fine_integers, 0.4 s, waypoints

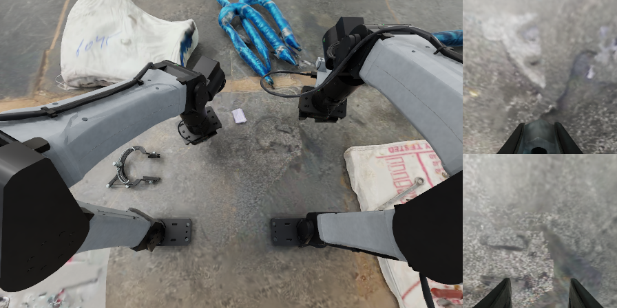R 303 -217 99, 9 -2 -100, -19 -98 0, 42. L 265 79 51, 3 0 -100, 48 -88 2, 20. Camera 57 -4 546, 30 0 -95, 0 -100 0
30275,-21737,9852,31124,-2991,1381,4206,26476,7945,5129,30335,7758,526,2023

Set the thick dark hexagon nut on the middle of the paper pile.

29984,-21637,10137,31296,-2987,1638,4308,34175,-979,5770,30778,5346,218,0
